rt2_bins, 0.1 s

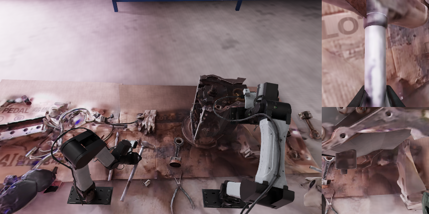R 280 -373 467, 45 1 -89, 1 -100 0, 98. L 215 120 100, 30 -51 -81, -18 -86 48, 19. Camera -131 -46 1134, 57 3 -82, 3 -100 -2

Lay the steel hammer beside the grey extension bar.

0 128 128 128 128 128 128 0 140 143 122 126 124 142 255
